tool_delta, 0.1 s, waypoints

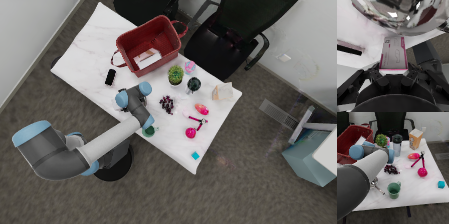R -312 1041 105, -68 70 -21, 29 0 -96, 85. Camera 1154, 1 100 4, 100 -1 0

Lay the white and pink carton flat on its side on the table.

R499500515501501501500
